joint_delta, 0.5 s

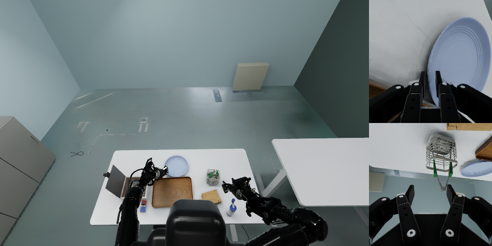R joints 106 -69 -46 121 -72 -4 -24, 401 -269 219, 73 20 -65, -27 96 -1, 61. L joints -70 6 34 -24 -16 -25 11, 556 164 36, 47 -35 -81, 52 -64 57, 18. Camera -54 -2 1239, 69 1 -72, 0 -100 -2

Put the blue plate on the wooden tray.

R500500500500500500500501 L533456495599494453514482
